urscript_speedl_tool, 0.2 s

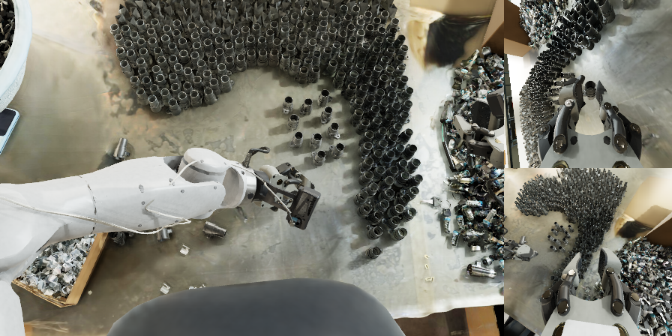R 363 690 315, -40 50 77, 89 0 45, 32. L 103 859 232, 78 61 12, -33 57 -75, 18. Camera 935, 0 95 31, 100 0 0

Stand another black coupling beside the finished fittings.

speedl(in_tool([0.000, 0.000, 0.000, 0.00, 0.00, 0.00]), a=5) # right
rq_move(189) # right
speedl(in_tool([0.017, -0.040, 0.055, 0.34, 0.08, -0.66]), a=5) # left
rq_move(255) # left
